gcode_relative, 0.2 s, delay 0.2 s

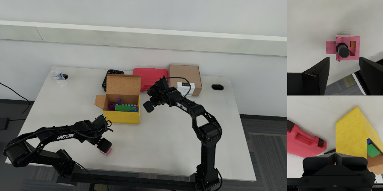R 420 -59 242, 38 43 -82, -74 67 0, 0. L 159 219 168, 13 -6 -99, -45 -89 0, 40. Camera -138 -41 1136, 55 3 -84, 9 -100 2

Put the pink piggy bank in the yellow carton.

T2 G91 G1 X0.2 Y-0.6 Z-4.4 A0.0 B0.1 C0.2 S41.2
